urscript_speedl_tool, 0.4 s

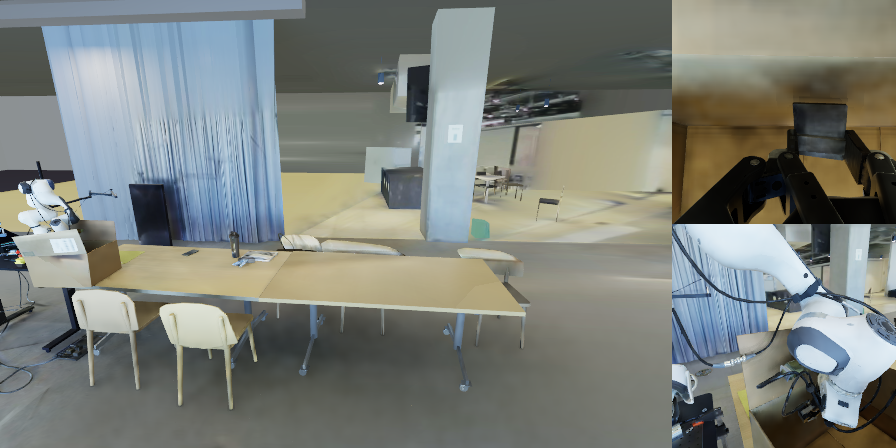R -2149 951 2509, -2 87 49, 100 0 4, 37. Camera 1130, 0 27 96, 100 0 0

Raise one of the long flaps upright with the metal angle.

speedl(in_tool([0.030, 0.021, 0.016, -0.03, 0.00, 0.06]), a=5)
rq_move(254)
